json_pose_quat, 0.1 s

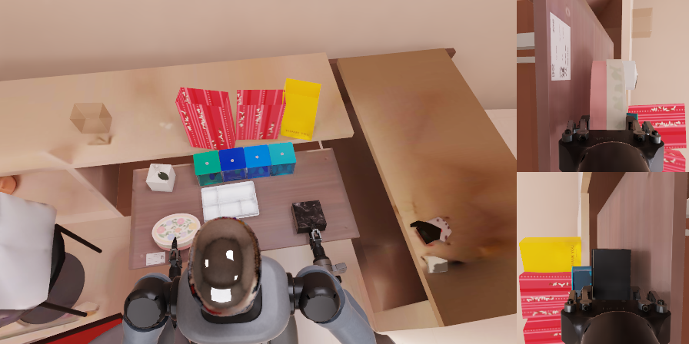R 355 -320 53, 97 10 -22, -22 -2 -97, 55. L 291 278 57, 97 9 -23, 23 2 97, 53. Camera -105 -47 1399, 48 -3 -88, -4 -100 1
{"right": {"position": [0.355, -0.320, 0.053], "rotation": [0.462, -0.580, 0.525, -0.418], "gripper": 0.055}, "left": {"position": [0.291, 0.278, 0.057], "rotation": [0.418, 0.527, 0.579, 0.461], "gripper": 0.053}}

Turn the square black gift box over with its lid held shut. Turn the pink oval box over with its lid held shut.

{"right": {"position": [0.359, -0.318, 0.050], "rotation": [0.428, -0.606, 0.547, -0.388], "gripper": 0.070}, "left": {"position": [0.296, 0.280, 0.055], "rotation": [0.385, 0.547, 0.605, 0.432], "gripper": 0.070}}
